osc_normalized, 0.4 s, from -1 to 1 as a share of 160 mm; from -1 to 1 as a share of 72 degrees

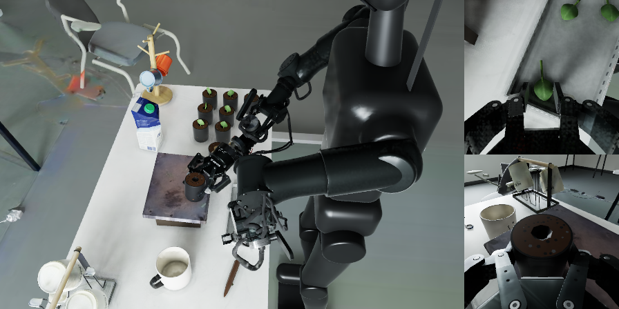R 437 59 132, 59 74 -31, 78 -62 0, 63. L 286 134 22, 20 -46 -87, -92 -39 -1, 38. Camera 240 753 1057, 8 -67 -73, -99 -12 0

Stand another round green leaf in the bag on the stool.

[0.000, 0.000, 0.000, 0.000, 0.000, 0.000, -0.19, -0.001, -0.005, -0.003, 0.001, 0.001, -0.002, 0.26]
